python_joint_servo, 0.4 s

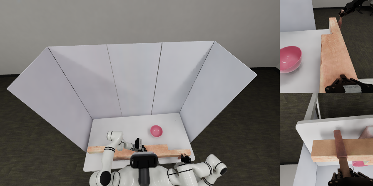R joints 7 61 147 -104 -71 89 -23, 183 -403 203, 80 -2 -60, 2 100 -1, 24. L joints -93 -99 -140 79 87 -39 -183, 253 -53 157, -2 -71 -70, -100 2 0, 0. Camera -77 34 1421, 66 -4 -75, -5 -100 1
right.servo_j([0.129, 1.062, 2.563, -1.821, -1.240, 1.561, -0.409])
right.gripper.move(0.024)
left.servo_j([-1.628, -1.731, -2.438, 1.381, 1.523, -0.682, -3.200])
left.gripper.move(0.000)

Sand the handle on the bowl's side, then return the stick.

right.servo_j([0.115, 1.120, 2.590, -1.876, -1.219, 1.602, -0.507])
right.gripper.move(0.000)
left.servo_j([-1.630, -1.731, -2.434, 1.382, 1.524, -0.676, -3.202])
